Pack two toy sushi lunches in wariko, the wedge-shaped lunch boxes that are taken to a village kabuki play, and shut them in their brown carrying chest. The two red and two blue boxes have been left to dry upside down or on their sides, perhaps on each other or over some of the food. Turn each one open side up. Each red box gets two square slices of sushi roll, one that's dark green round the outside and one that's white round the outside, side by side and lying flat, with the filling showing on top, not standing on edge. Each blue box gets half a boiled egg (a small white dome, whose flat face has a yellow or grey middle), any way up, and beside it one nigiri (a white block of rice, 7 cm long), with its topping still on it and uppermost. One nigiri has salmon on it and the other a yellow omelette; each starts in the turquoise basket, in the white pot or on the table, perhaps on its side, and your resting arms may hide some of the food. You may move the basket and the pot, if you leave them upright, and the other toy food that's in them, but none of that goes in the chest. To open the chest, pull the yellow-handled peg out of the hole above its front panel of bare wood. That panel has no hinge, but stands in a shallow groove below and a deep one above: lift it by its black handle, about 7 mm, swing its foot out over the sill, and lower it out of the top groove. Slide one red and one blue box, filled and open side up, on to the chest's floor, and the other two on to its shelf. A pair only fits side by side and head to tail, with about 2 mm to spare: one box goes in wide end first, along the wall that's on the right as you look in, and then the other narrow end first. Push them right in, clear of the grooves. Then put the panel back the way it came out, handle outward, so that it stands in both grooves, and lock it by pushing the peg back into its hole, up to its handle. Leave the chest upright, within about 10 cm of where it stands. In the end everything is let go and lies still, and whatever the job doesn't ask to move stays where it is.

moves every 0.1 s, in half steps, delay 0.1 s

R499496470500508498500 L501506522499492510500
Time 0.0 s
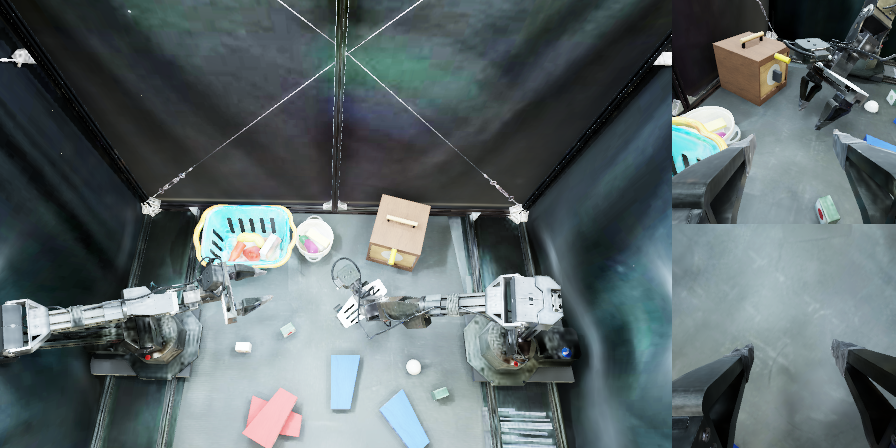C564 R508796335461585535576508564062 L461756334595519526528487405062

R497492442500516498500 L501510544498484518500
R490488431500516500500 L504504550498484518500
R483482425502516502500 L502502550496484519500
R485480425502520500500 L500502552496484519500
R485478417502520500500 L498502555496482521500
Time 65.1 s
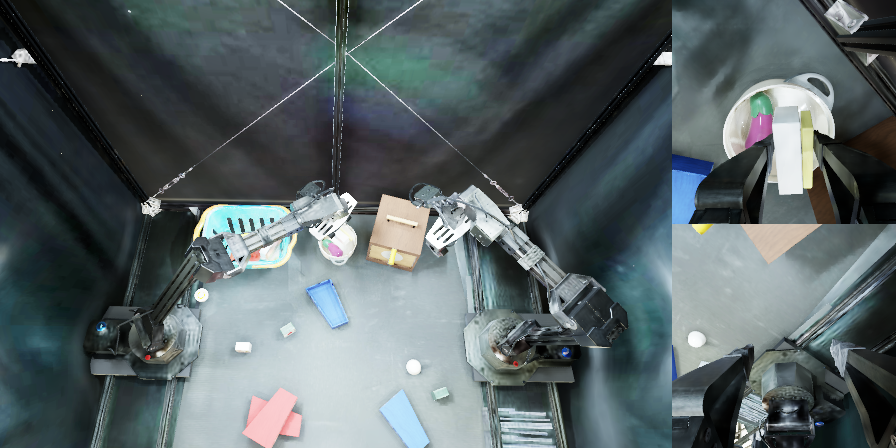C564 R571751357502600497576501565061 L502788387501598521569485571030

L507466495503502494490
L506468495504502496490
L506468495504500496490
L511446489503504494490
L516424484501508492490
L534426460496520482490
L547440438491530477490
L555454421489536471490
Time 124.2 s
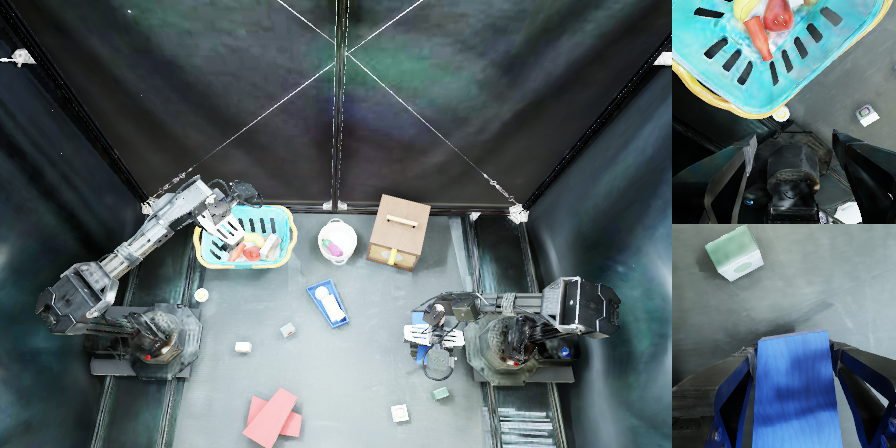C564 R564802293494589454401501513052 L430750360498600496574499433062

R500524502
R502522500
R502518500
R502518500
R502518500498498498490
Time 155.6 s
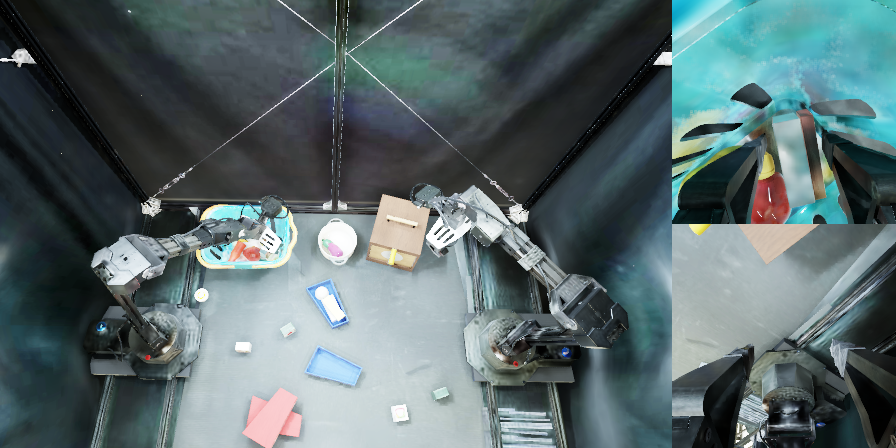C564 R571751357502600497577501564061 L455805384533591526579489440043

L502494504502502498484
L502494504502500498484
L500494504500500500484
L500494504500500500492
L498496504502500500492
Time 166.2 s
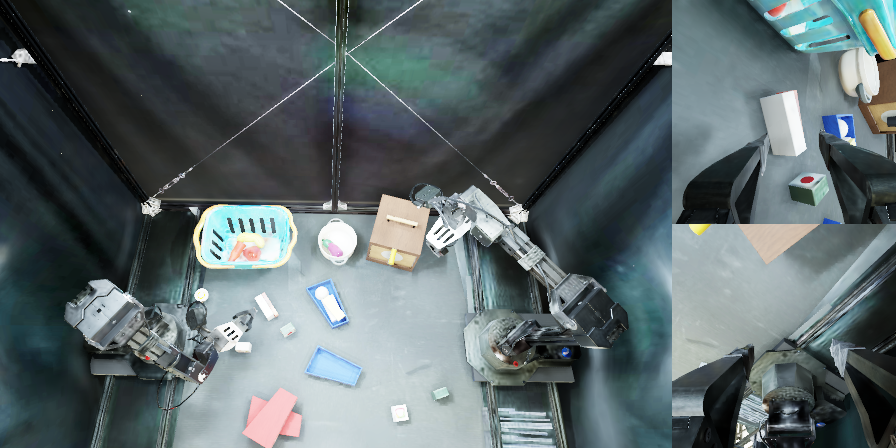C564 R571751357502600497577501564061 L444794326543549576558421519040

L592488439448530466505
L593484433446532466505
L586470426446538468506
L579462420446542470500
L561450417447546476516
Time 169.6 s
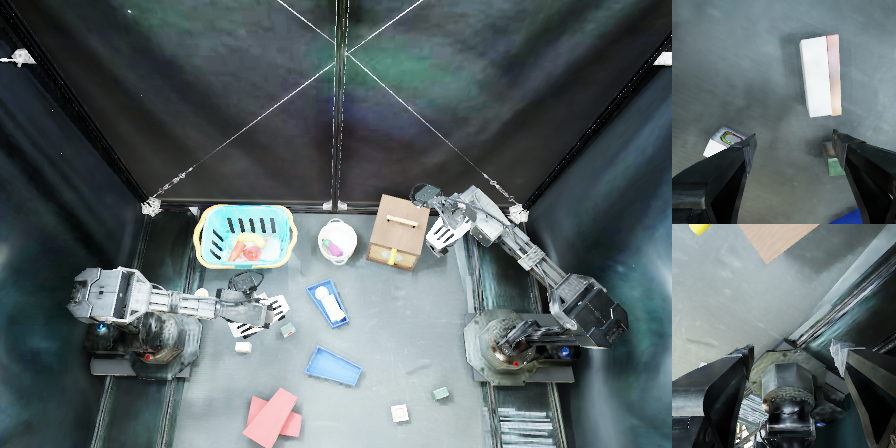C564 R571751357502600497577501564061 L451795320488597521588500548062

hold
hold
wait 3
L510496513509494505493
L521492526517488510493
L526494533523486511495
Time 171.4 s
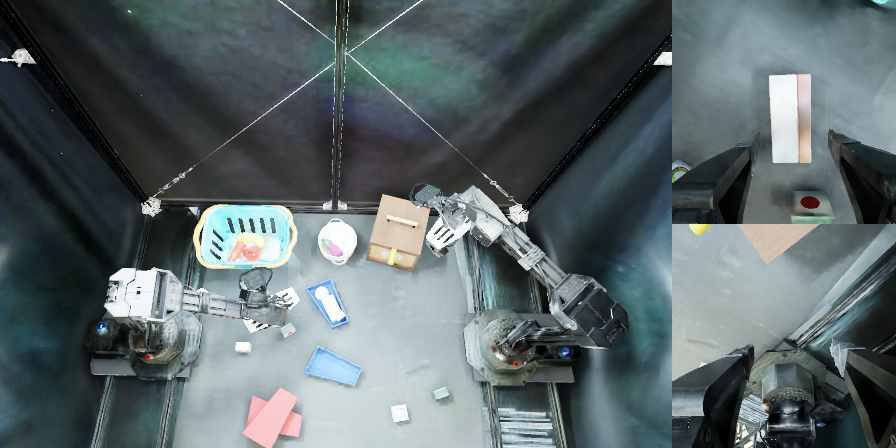C564 R571751357502600497577501564061 L455804330478592533582499557055

L490504499
L490504499
L492504499
L492504499
L492504499
L492502499
L492502499
L492502499
L494502501
L496502500
L494502501
L494502501
L494502499
L494502499
L496500498
L496500498
L494502499
L494502499500500502494
L494502499500500502494
L494502499500502502488
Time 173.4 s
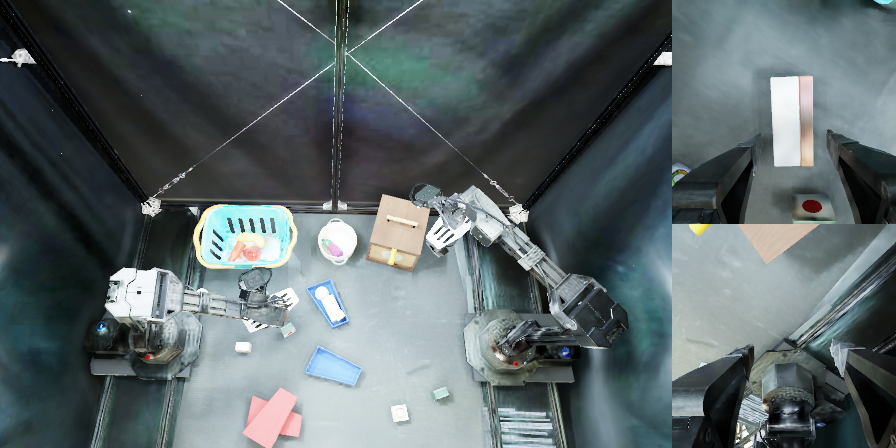C564 R571751357502600497577501564061 L454804331478592533582499557051

L494500501500500502488
L494500501500500502488
L494500499500500502488
L496500498500502500488
L496500498500502500488
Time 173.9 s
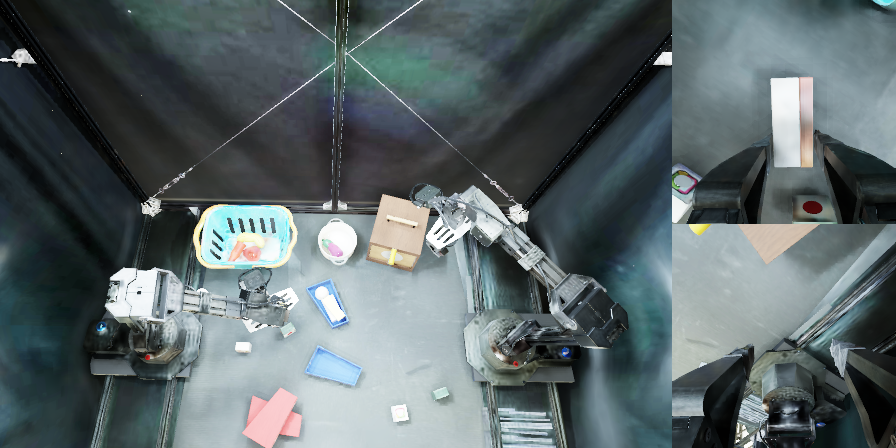C564 R571751357502600497577501564061 L454804331477591534582499557032

L496500500500500500494
L496500500500500500494
L496470498500500500494
L496438498500500500504
L502400500
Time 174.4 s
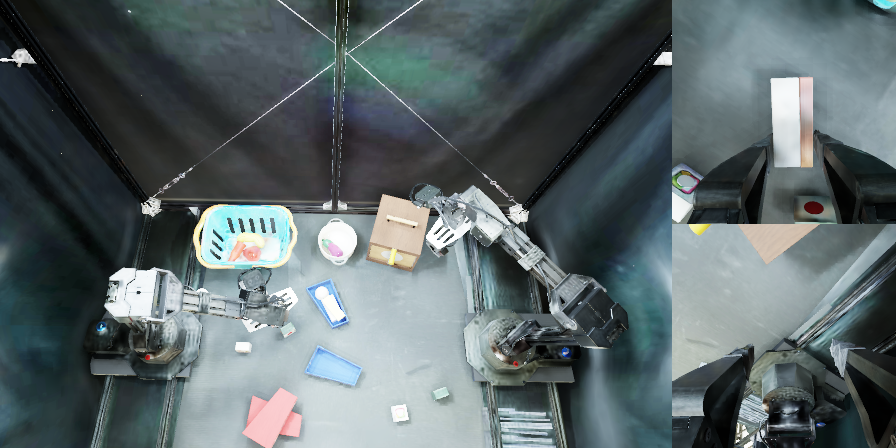C564 R571751357502600497577501564061 L453802331476591534582500557031

L510380499
L518382484495508493500
L527392469487514491500
L542428447480522486500
L551460432476524483500
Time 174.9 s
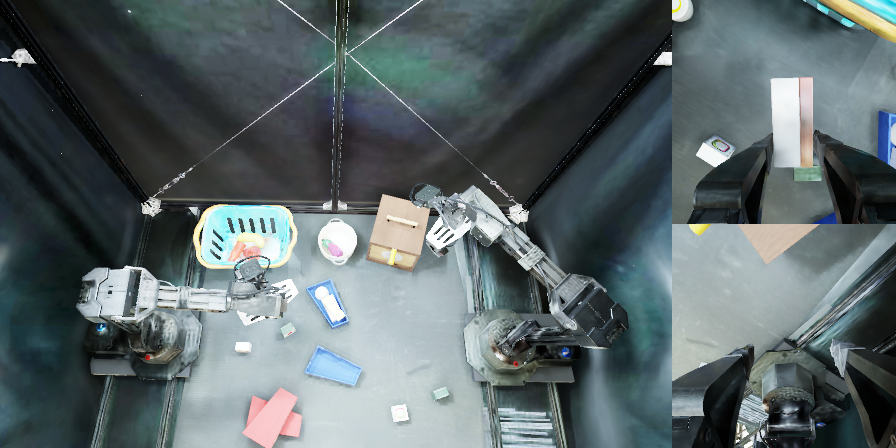C564 R571751357502600497577501564061 L456782328480593531584501554032

L542482443480520484500
L544490443480522484500
L551496438478524482500
L546496442480520484500
L547502438480520484500
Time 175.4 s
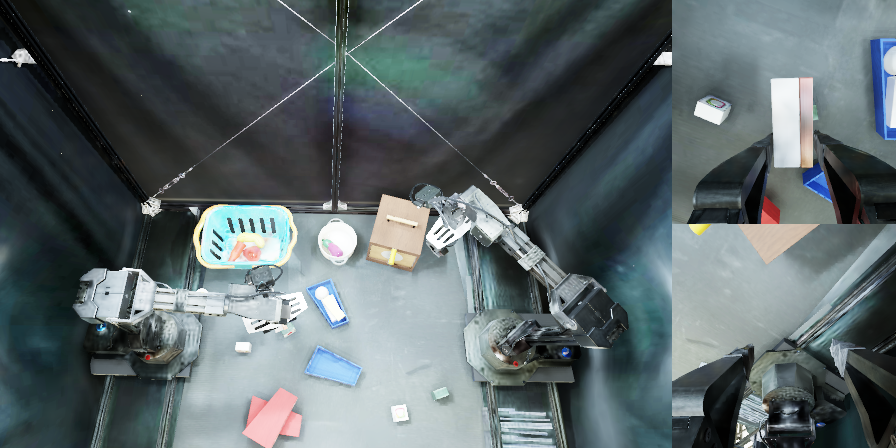C564 R571751357502600497577501564061 L465779317493598518592499540032

L551504434478524482500
L548504440480522484500
L547504438480520482500
L551504432480522480500
L547502436482520480500
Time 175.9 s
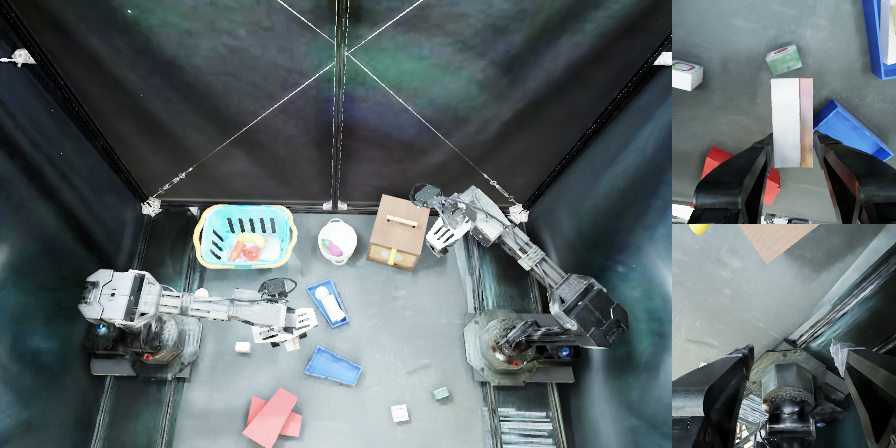C564 R571751357502600497577501564061 L474782305505600503596495527032

L548498430482520480500
L552496428479520478500
L549494432482518480500
L550490430481518478500
L552488426481518474500
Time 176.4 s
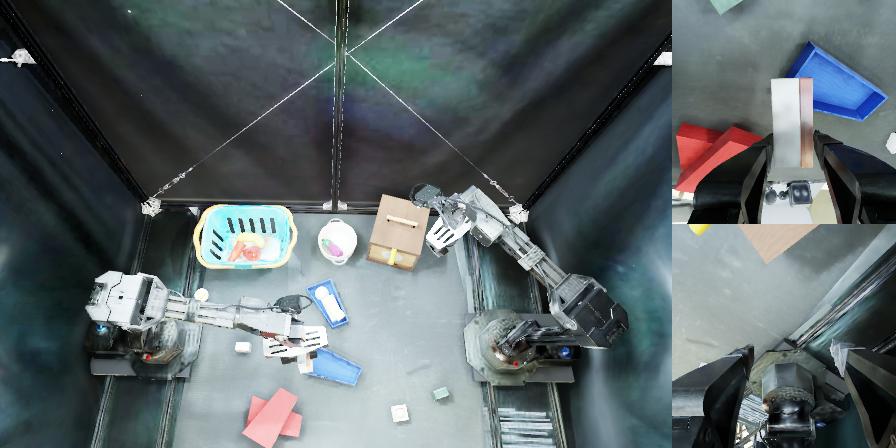C564 R571751357502600497577501564061 L483783292517598489598485515032

L550488428483516476500
L552482428483514474500
L554480425481516472500
L552478430483514472500
L554476429483512472500
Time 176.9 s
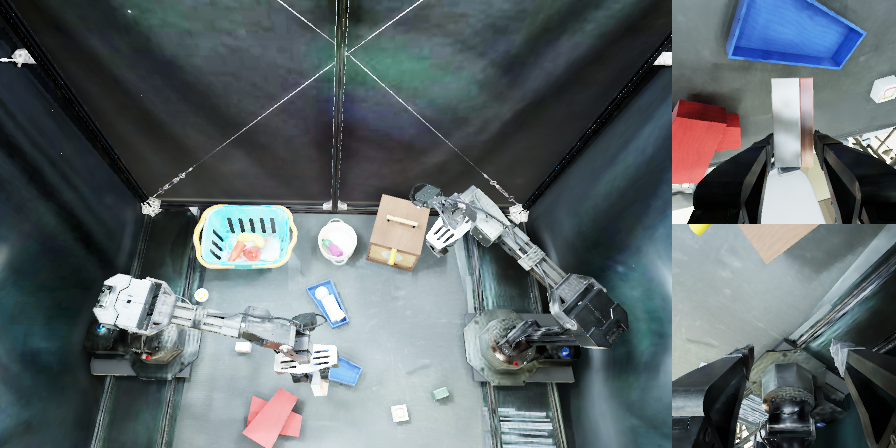C564 R571751357502600497577501564061 L493782279531591474595470508032

L556472427484510470500
L553472432484510470500
L555468431484508468500
L557466431486506465500
L553466436486504467500
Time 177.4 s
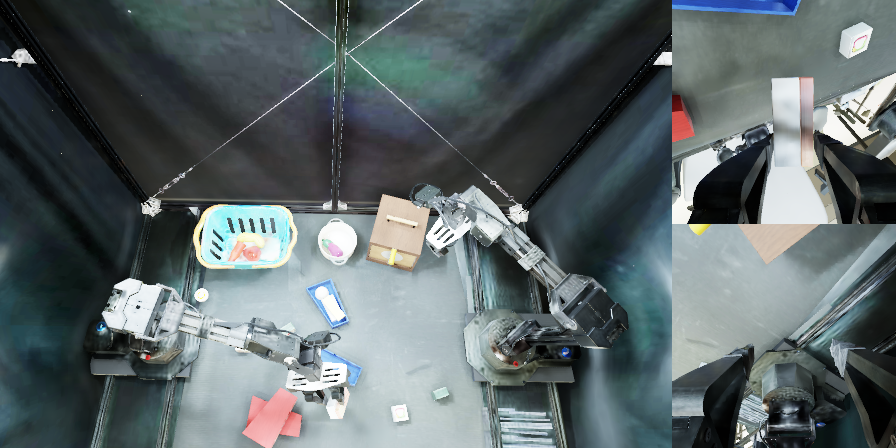C564 R571751357502600497577501564061 L503780266546581462588453505032

L555462435488502465500
L561458437489500461500
L554462447490500467500
L559460449492494465500
L565458452493488458500
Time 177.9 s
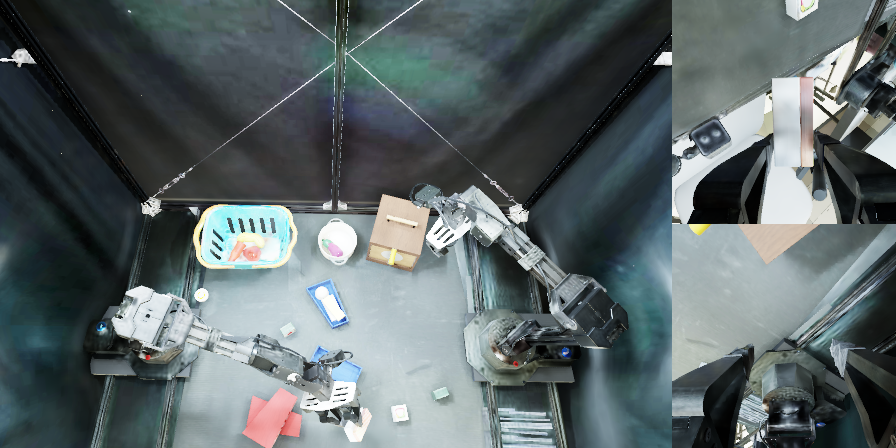C564 R571751357502600497577501564061 L514776254562566457575435508032

L548464462496490468500
L545470469501484470500
L554472476504478467500
L553476484508474465500
L533482488509480477500
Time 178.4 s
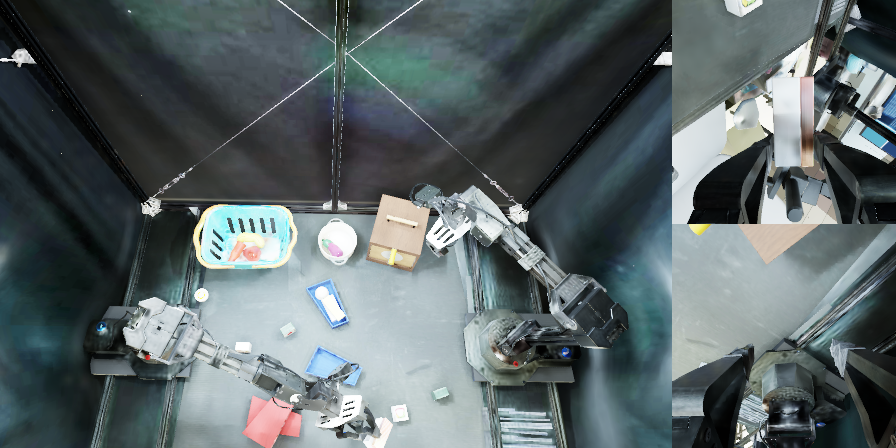C564 R571751357502600497577501564061 L525774248579550466558420515032

L528490499512474483500
L523502509515466486500
L516514516519462488500
L498524518526464495500
L491530523528466501500
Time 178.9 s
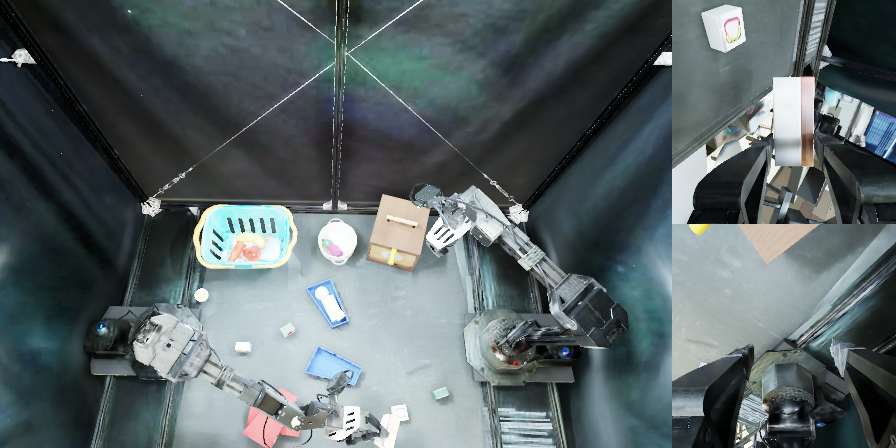C564 R571751357502600497577501564061 L530779250589545490546412514032

L477534525529466507500
L469538528529468511500
L463534524528472515500
L464526518524478513500
L467518514519482512500
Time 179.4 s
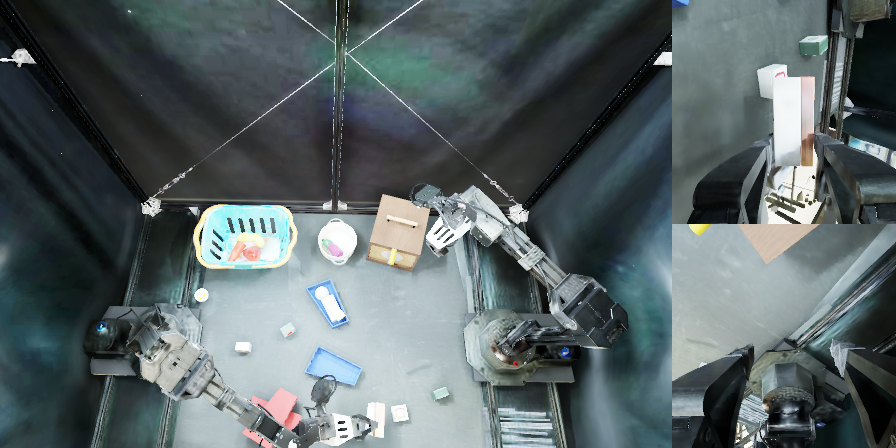C564 R571751357502600497577501564061 L524790256583551521551414505032

L479506506511490507500
L482500502509494507500
L484498504509494507500
L482500502511494505500
L484498498508496503500
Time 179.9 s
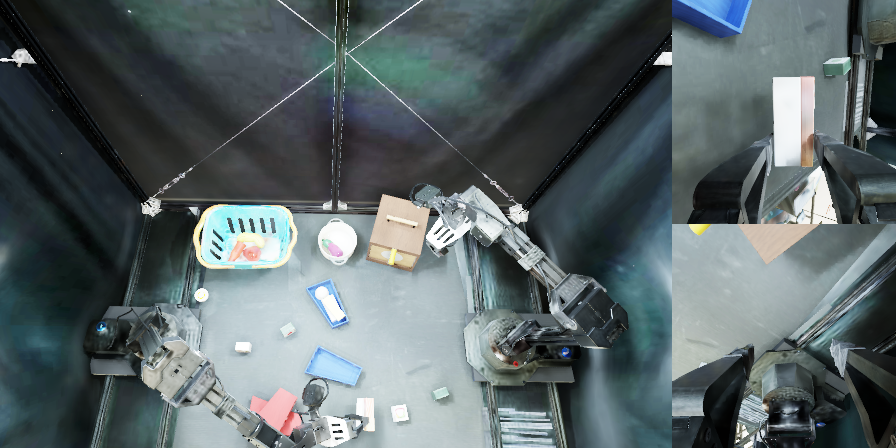C564 R571751357502600497577501564061 L519795259577555533558418503032

L486496500508498503500
L488494499509498505500
L488494499507496505500
L488494499506496503500
L493490495
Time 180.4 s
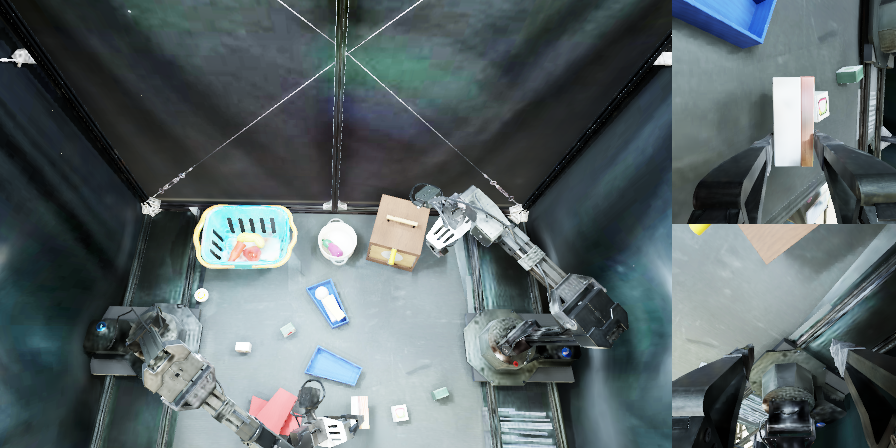C564 R571751357502600497577501564061 L516798260573557538561421501032

L497486494
L499484494
L501482494
L501482494
L501482494
L501484494
L499484494
L499488494
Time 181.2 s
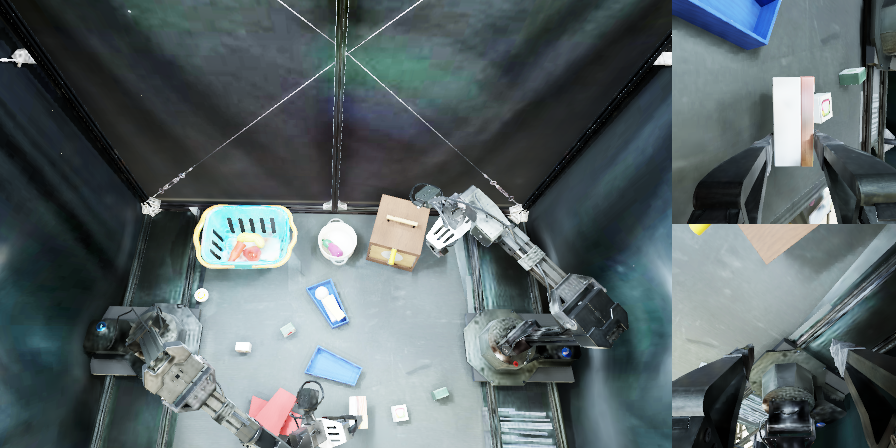C564 R571751357502600497577501564061 L515798260572557539562421500032

L500488496
L500486496
L500488498
L500488498
L502486498
L500488498
L502488496
L502486496
L502488496
L502498496
L502508498
L502514498
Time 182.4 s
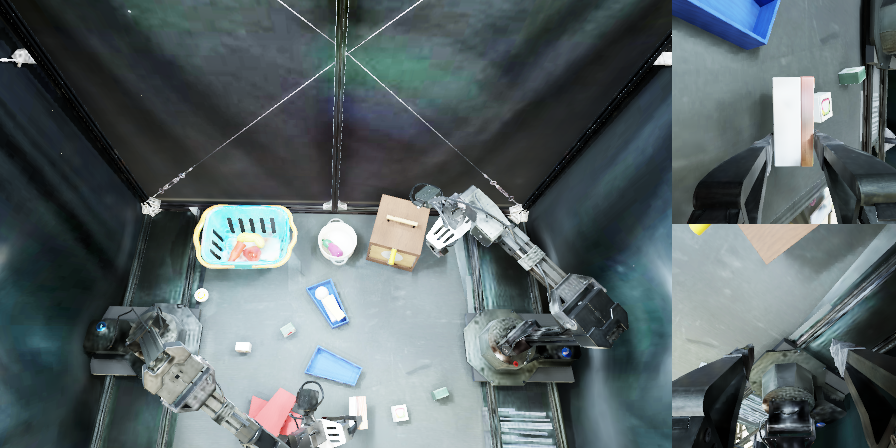C564 R571751357502600497577501564061 L515798260572557539562421499032

L500514496
L500514498
L500516498
L500516498
L500520498
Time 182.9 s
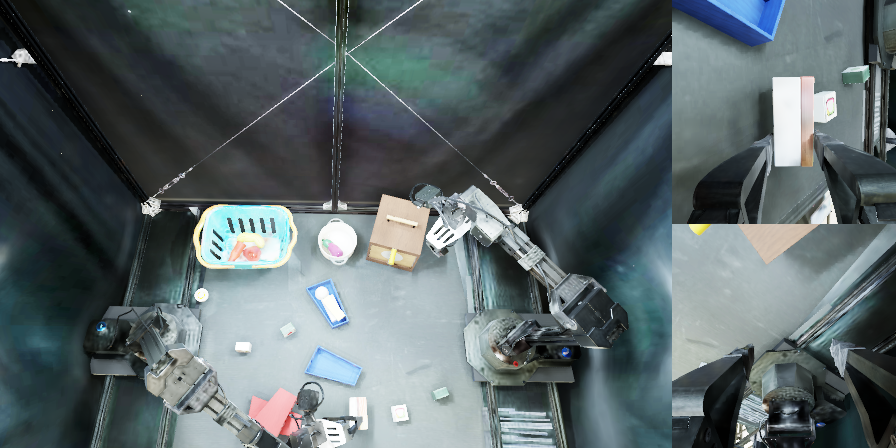C564 R571751357502600497577501564061 L515801259573556539561421500032

L498516498
L498510498
L498506498
L498506500
L498504500
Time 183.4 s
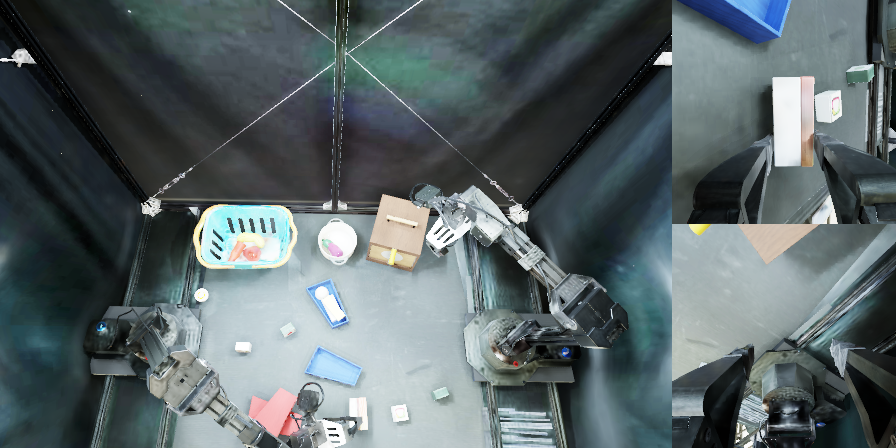C564 R571751357502600497577501564061 L516802259573556539561421500032

L498504500500502500514
L498504500500500500508
L496504500
L496504502
L496504502
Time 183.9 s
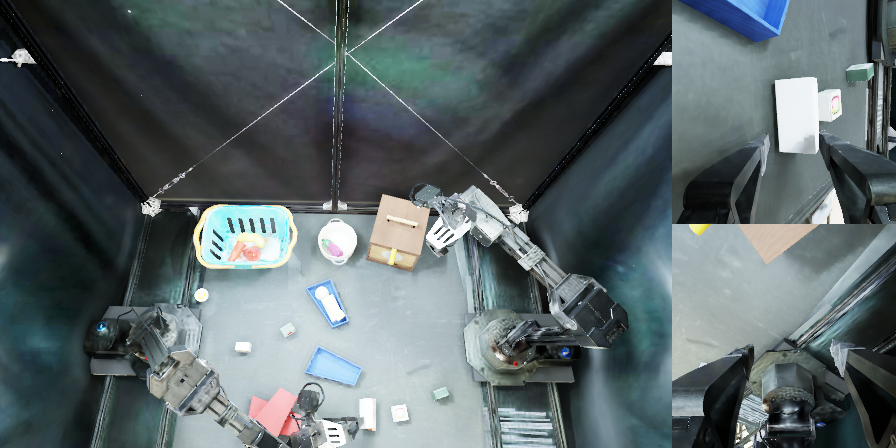C564 R571751357502600497577501564061 L516802259573556539561421499040

L496504502
L496504502
L496504502
L496504502
L496504500
L498504500
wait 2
L491496495
L483490492
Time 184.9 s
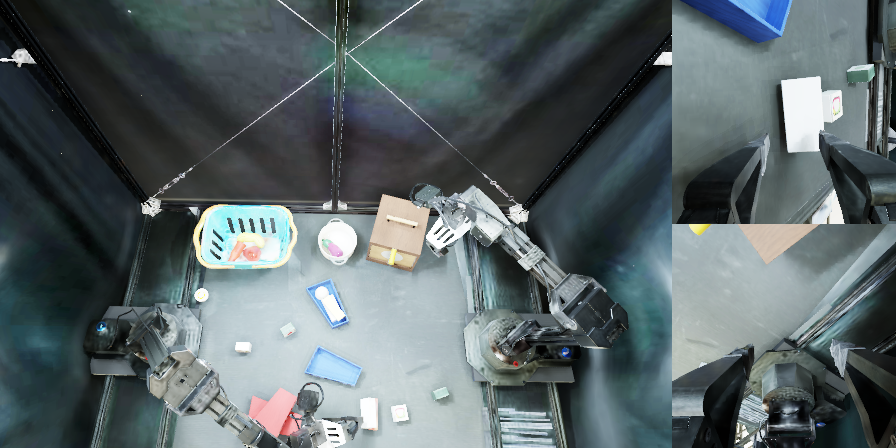C564 R571751357502600497577501564061 L515803259573556539561421500040

L476482487
L476474483
L478466482
L478464484
L487470491
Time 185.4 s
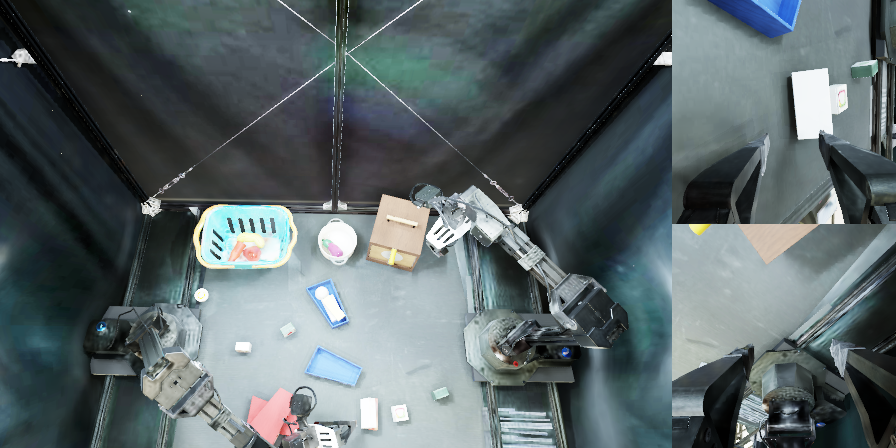C564 R571751357502600497577501564061 L510802257572557540562422499040

L493478495
L505446506496504496500
L511412511493506495500
L534382536488514487500
L554372568484520484500
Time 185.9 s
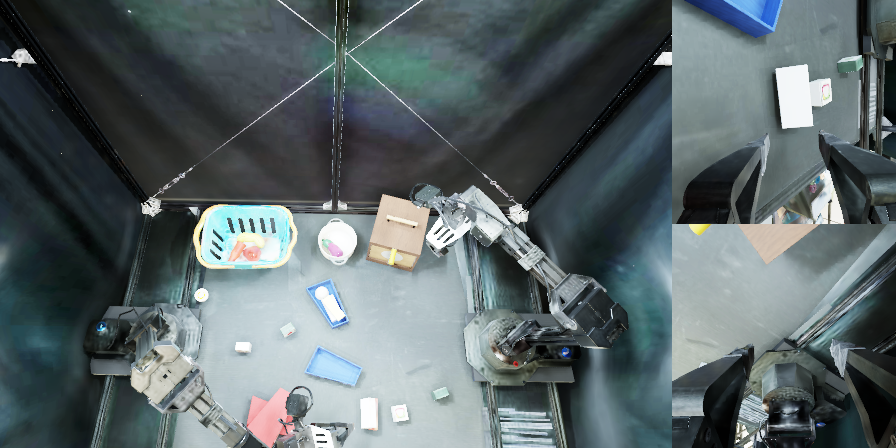C564 R571751357502600497577501564061 L510793256575556536561421498040

L557366596486526480505
L548364605489528477505
L526364604493532477506
L507366600498534478500
R482514470498508498500 L477372601504538479517
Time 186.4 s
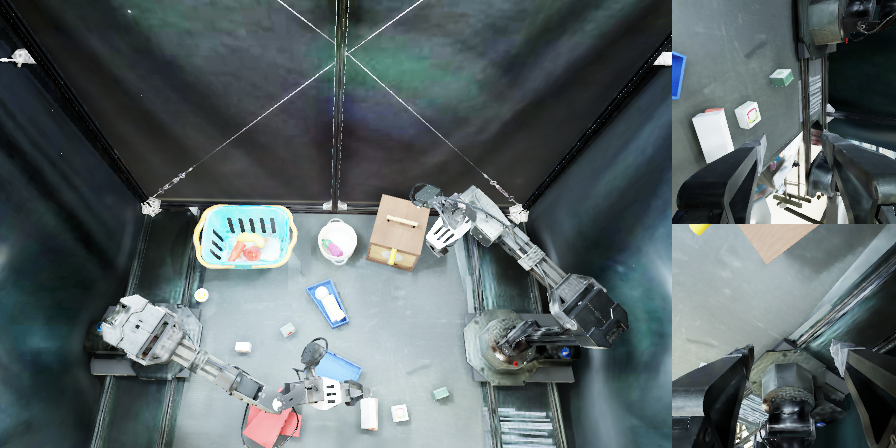C564 R571751357502600497577501564061 L519767275587547514548413495046

R461530442498514498500 L457380602508538479516
R437546407496518498500 L429396597512538483509
R425554386494520499500 L408410591517538486500
R421558376492522499500 L394436573519536492500
R450538419494512501500 L417468546516524498500
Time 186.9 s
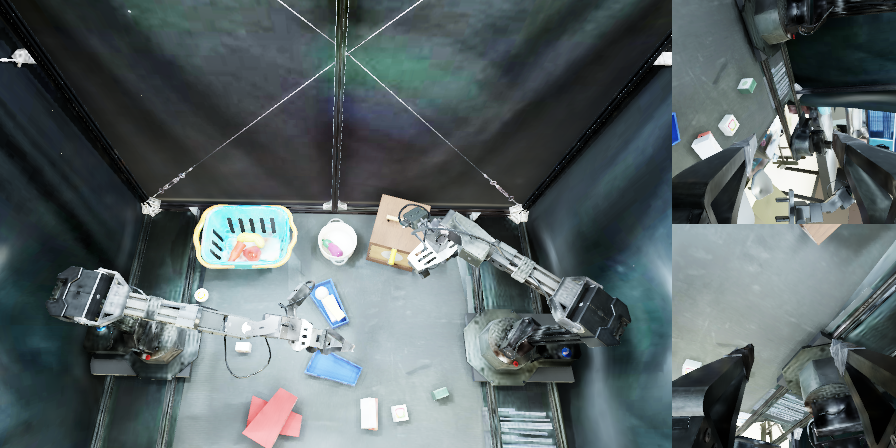C564 R561760341503600493586501551061 L506744296593535491532408478062

R450542419494514499500 L404486539520526502500
R441552410494522497500 L382504538527532509500
R424562384492524497500 L361516550532534514500
R421564372492522499500 L370534559537534528500
R423564376492524497500 L382548564543536539500
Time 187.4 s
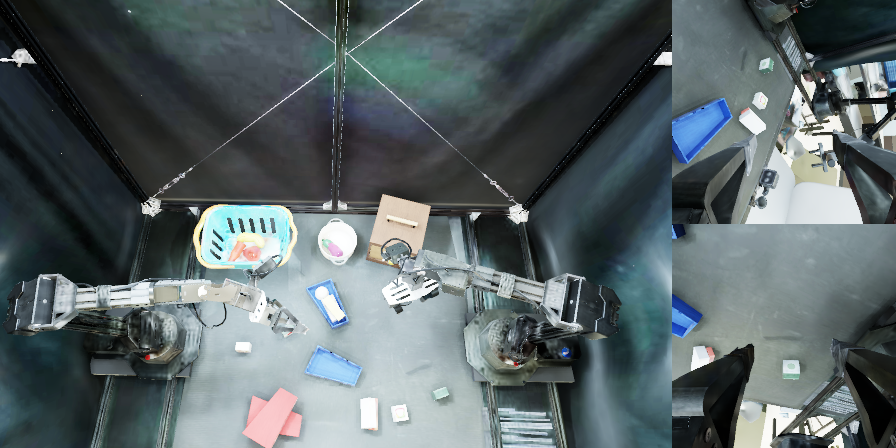C564 R547770321503599488593502536061 L481741306588541477528415455062

R423564376492524497500 L409552587540532554500
R424564378492524497500 L430542607539524562500
R418560379492524501500 L434534624534514567500
R416556379492524501500 L424528631528506567500
R416554379492526501500 L413518635522496566500
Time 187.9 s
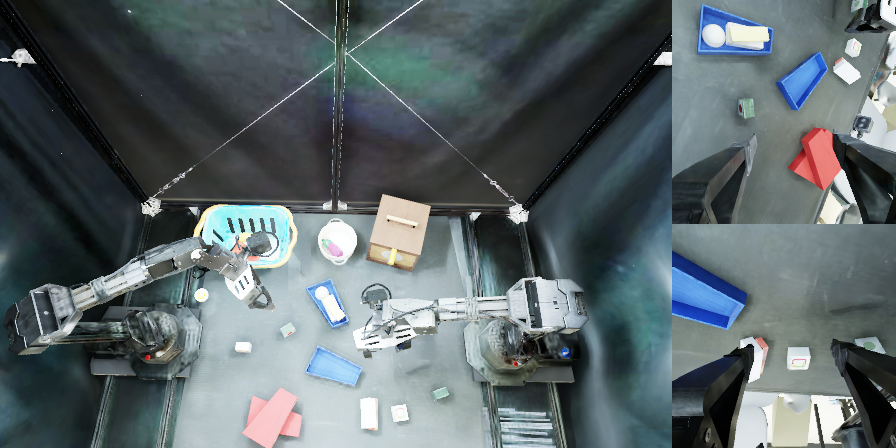C564 R530785294503598481599500516061 L461751326557579479545449427062

R416554379492526501500 L405510634517490564500
R425546392492522501500 L397498624513484563500
R435538405494518501500 L391490617513478563500
R457516444496510502500 L400482598510478553500
R479502474 L411478583507478545500
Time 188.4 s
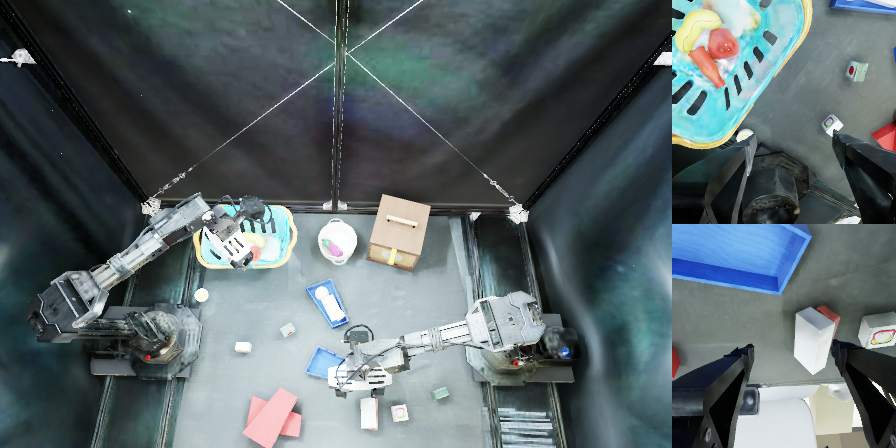C564 R515797272501597476600498498061 L439752352514599494567486427062

R489492493 L447486550503486528500
R494490497 L479492525499492512500
R494490499 L499496508
R494490499 L505498506
R494490499 L505498506
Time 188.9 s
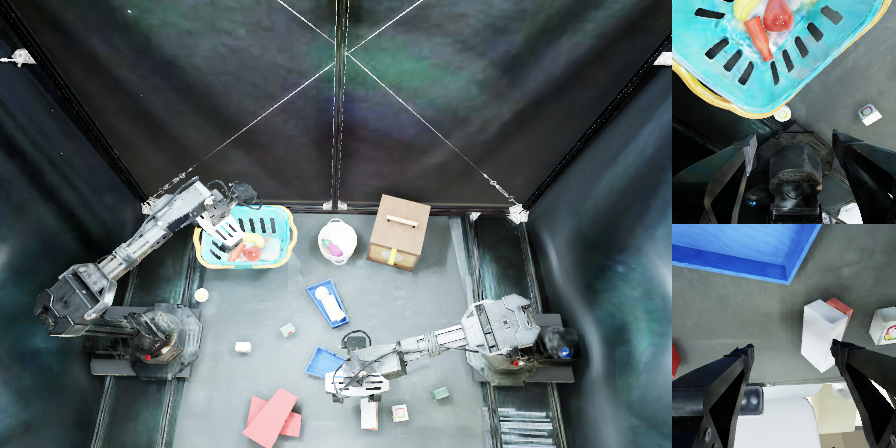C564 R514798270501597476600498498061 L430750359498600497573499432062

R494490499 L505498506
R494490499 L505498506
R496490498 L505498506
R496490498 L505498506
R498494500 L505498506
R498494500 L505498506
R498494500 L502498504
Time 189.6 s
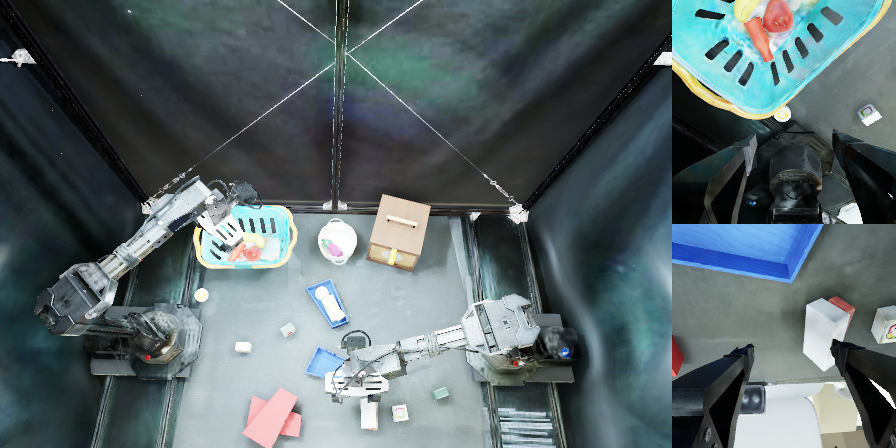C564 R514798270501597476600499497061 L430750360498600497573499432062

R498494500
R498494500
R500494500
R502496500
R500494500
R500494500
R500494500
R500494500
R500494500
R496488466489494511487
R494482434476488521487
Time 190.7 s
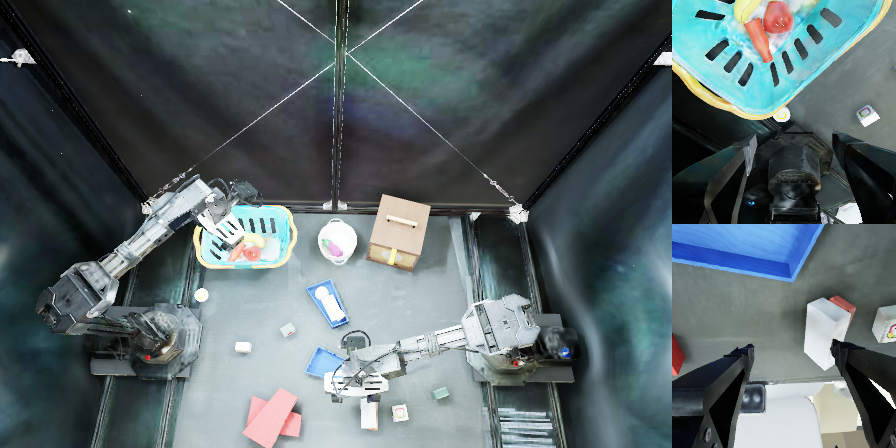C564 R513797269499597475600500497059 L430750360498600496574499432062

R494472398466484534492
R498466375461482543500
R496456376462488551500
R495448384462496555500
R494448414472508558500
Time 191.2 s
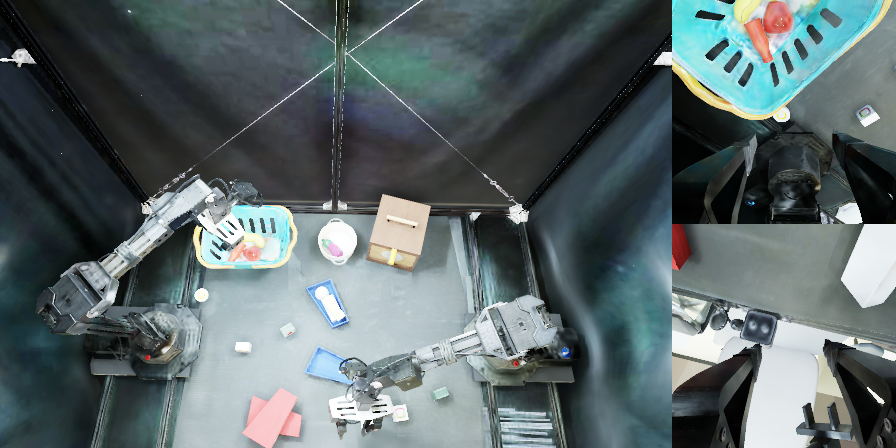C564 R510789247476583450595530504049 L430750360498600496574499432062

R495454440483518558500
R507474487502530550500
R521496524514538539500
R544526567533540520500
R547536575534534512500
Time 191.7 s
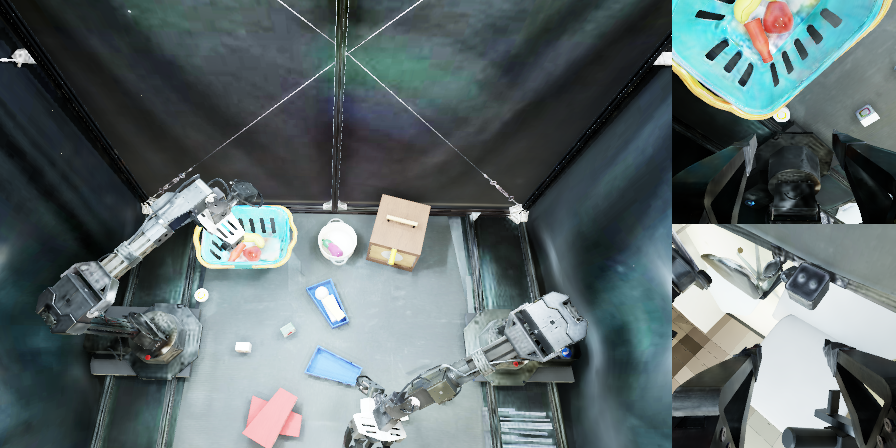C564 R510781240438564454575565489049 L430750360498600496574499432062

R550544569534526498500
R567554575537524486500
R588568587542526477500
R592566582537520476500
R585558571533514476500
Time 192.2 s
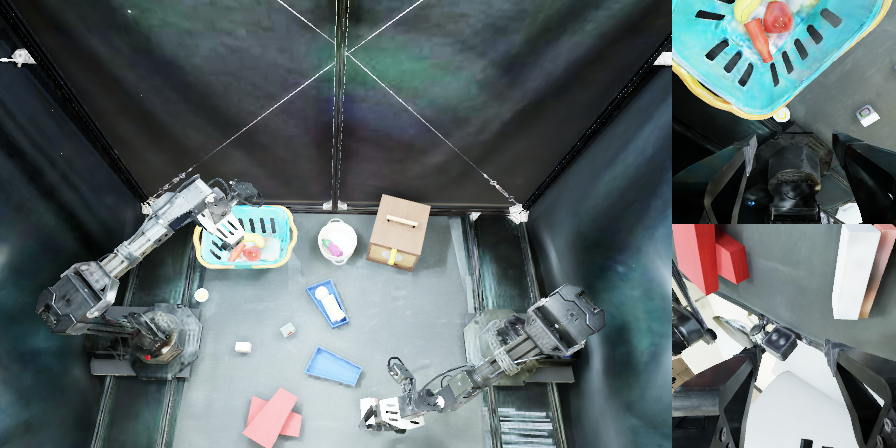C564 R521788256433573485574567491049 L430750360498600496574499432062

R555540544522506483500
R533526522513500490500
R517518508507498495500
R513516507507496495500
R513518505507496495500
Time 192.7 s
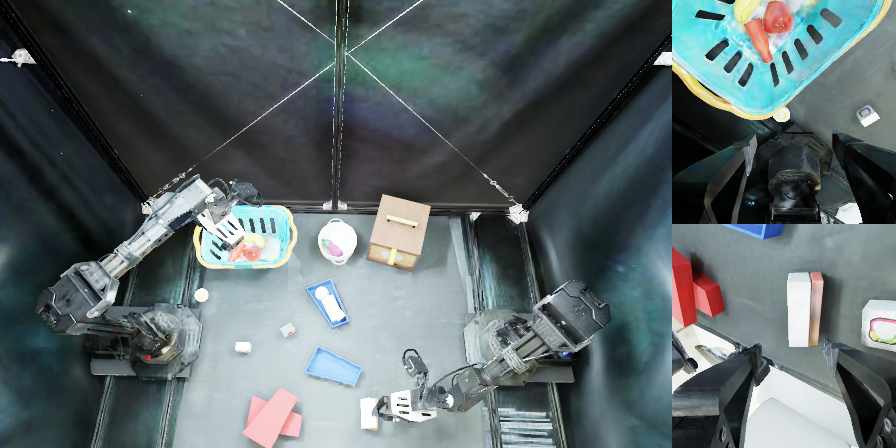C564 R529792262438578496578562493049 L430750360498600496574499432062

R511516505506496497500
R511516505506496497500
R511516505506496497500
R510516503506496495500
R510516503506496495500
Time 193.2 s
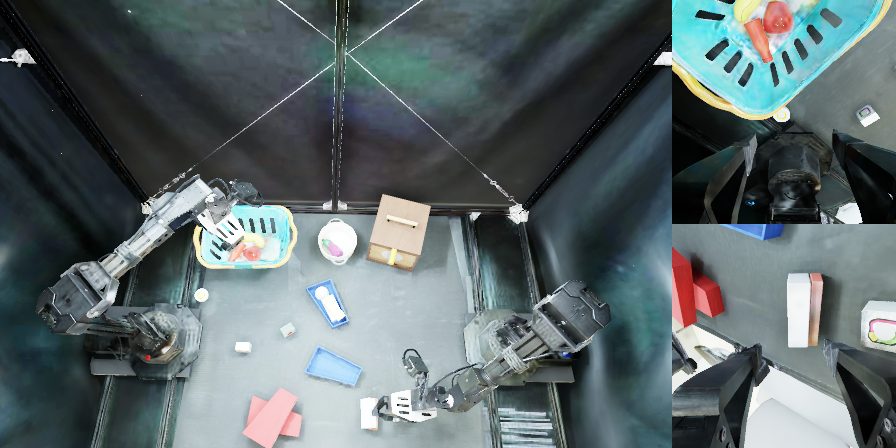C564 R529792262438578496578562493049 L430750360498600496574499432062

R510516503506496497500
R508514503506496497500
R510516503506496497500
R511516505506496495500
R510520503512504497500
